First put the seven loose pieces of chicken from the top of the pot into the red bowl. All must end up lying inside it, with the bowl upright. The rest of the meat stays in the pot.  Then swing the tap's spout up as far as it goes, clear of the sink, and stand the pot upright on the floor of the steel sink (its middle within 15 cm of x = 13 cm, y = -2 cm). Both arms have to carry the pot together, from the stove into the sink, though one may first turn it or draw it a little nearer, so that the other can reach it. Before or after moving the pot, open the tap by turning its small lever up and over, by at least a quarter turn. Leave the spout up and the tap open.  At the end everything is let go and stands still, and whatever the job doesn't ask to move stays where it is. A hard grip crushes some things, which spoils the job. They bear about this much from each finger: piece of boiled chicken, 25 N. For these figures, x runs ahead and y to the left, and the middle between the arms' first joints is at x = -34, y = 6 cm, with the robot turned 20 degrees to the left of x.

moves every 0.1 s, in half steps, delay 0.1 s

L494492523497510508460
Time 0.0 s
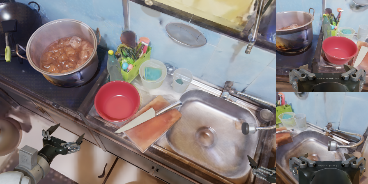C564 R605708290487559580599501515102e580667145 L436709311531557576593497464102e417660165

L489482545496518517460
L483470566496524523460
L483474566494526523477e363456609
L485478550498518516489e392442582
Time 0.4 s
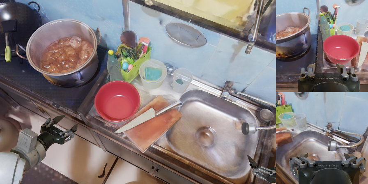C564 R605708290487559580599501515102e580667145 L434705320534563569587506451059e402660178

L483486546494518517500
L484484554492522519500
L483478552498518516500e431438588
L483482548496518517500e439422585
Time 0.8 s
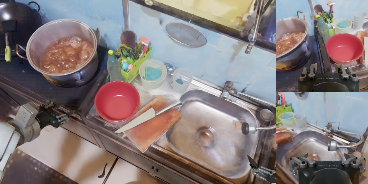C564 R605708290487559580599501515102e580667145 L432701331536570562578515439052e382649197

L482484554492522521500
L481480550496516519500
L479484550496516517500
L482482558494522519500e474432599
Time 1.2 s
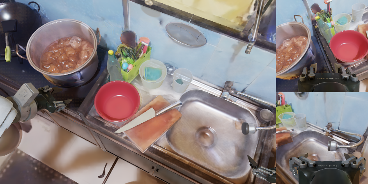C564 R605708290487559580599501515102e580667145 L429697340535576554566521428052e373636215

L480480556496518517500e483438584
L479490552494514517500
L478492561494516519500
L483486564496518519500
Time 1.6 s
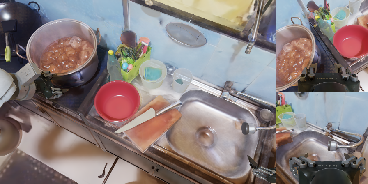C564 R605708290487559580599501515102e580667145 L426694351532583546553525419052e370625232

L477494565496514517500
L477498569494514519500
L476498573494514519500
L481500548495508513500
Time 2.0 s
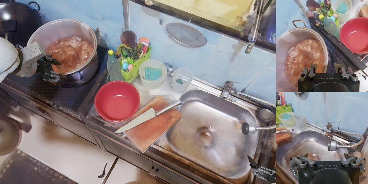C564 R605708290487559580599501515102e580667145 L423692364526588540539529412052e372617251

L477508549495504511500
L480514558493508513500
L478512573496508517500
L477510551497504512500
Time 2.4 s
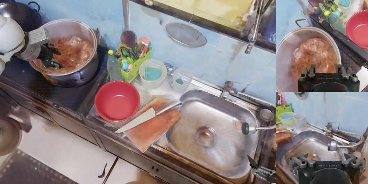C564 R605708290487559580599501515102e580667145 L421693376520591536530529409052e377610265

L479516547497502510500
L478522557495502511500
L481524566495502513500
L479518549497500508500
